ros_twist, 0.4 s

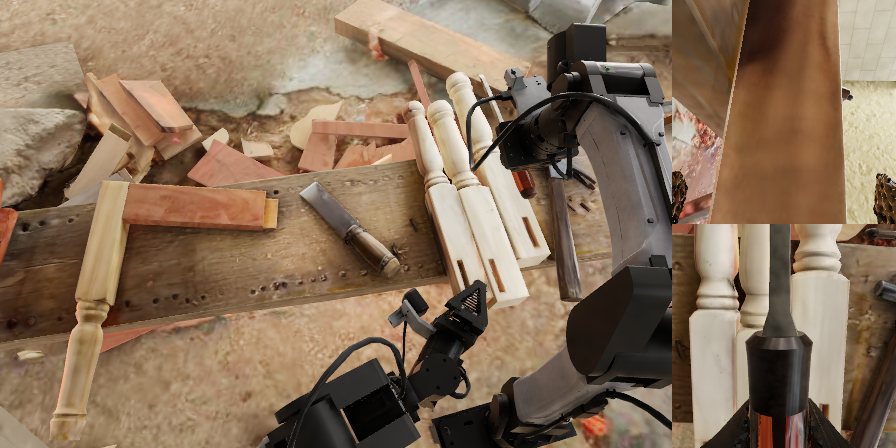R 365 -359 183, 30 -3 -95, -7 -100 1, 22. L 204 -269 23, 67 -74 -7, 4 -6 100, 94. Camera 49 10 799, 41 -11 -91, -26 -97 0

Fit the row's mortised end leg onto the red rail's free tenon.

right_twist: {linear: {x: 0.000, y: 0.000, z: 0.000}, angular: {x: 0.00, y: 0.00, z: 0.00}}
right_gripper: {position: 0.000}
left_twist: {linear: {x: 0.019, y: -0.023, z: -0.002}, angular: {x: -0.04, y: -0.02, z: 0.00}}
left_gripper: {position: 0.094}
